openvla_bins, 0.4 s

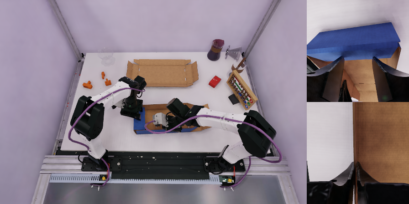R 84 149 967, -54 41 74, -4 -88 47, 3. L -78 70 993, -5 55 83, 15 -82 55, 49. Camera 966, -2 -49 -87

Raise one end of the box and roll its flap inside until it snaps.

128 128 128 128 128 128 0 128 128 128 128 128 128 145
